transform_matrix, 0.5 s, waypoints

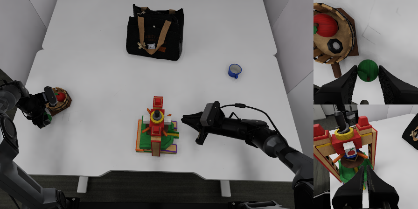R 276 -99 180, 32 85 -42, 92 -38 -6, 5. L 319 445 52, 1 0 -100, -85 -53 -1, 41. Camera -3 -9 848, 44 1 -90, 3 -100 0
right matrix: 0.210 0.922 0.325 0.276 0.369 -0.382 0.847 -0.099 0.905 -0.058 -0.421 0.180; gripper: 0.005
left matrix: 0.531 -0.848 0.010 0.319 -0.848 -0.531 0.005 0.445 0.001 -0.011 -1.000 0.052; gripper: 0.041

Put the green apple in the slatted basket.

right matrix: 0.413 0.755 0.509 0.306 0.255 -0.632 0.732 -0.126 0.874 -0.172 -0.453 0.169; gripper: 0.018
left matrix: 0.598 -0.800 0.042 0.388 -0.802 -0.597 0.028 0.453 0.002 -0.050 -0.999 0.097; gripper: 0.039
